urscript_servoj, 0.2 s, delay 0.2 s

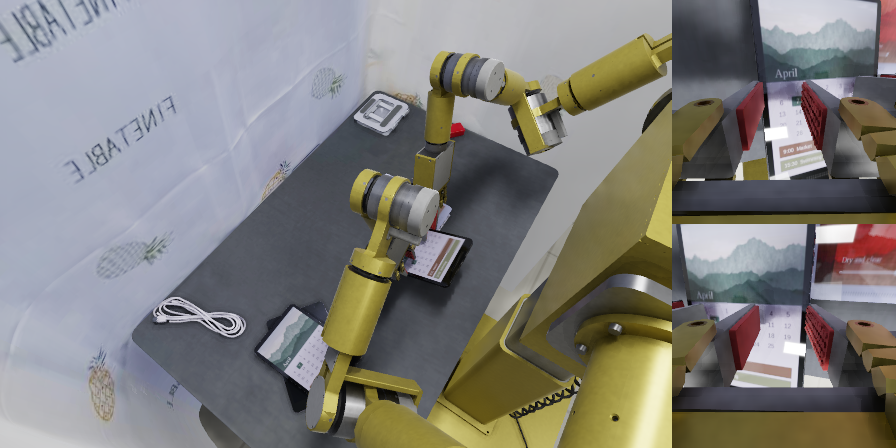R joints -55 97 -149 103 49 -113 -96, 307 -73 99, -23 24 -94, -5 -97 -24, 39. L joints -121 -100 153 -107 -41 109 -89, 303 29 99, -14 -32 -94, 9 -95 31, 31. Camera 187 444 876, 32 -44 -84, -82 -58 0
servoj([-0.9677, 1.6964, -2.6019, 1.7982, 0.8593, -1.9637, -1.6792]) # right
rq_move(137) # right
servoj([-2.1095, -1.7396, 2.6743, -1.8603, -0.7188, 1.8992, -1.5447]) # left
rq_move(161) # left

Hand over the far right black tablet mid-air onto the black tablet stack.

servoj([-0.9970, 1.7056, -2.6213, 1.8515, 0.8741, -1.9902, -1.6120]) # right
rq_move(144) # right
servoj([-2.0822, -1.7460, 2.6927, -1.9131, -0.7349, 1.9301, -1.6002]) # left
rq_move(169) # left
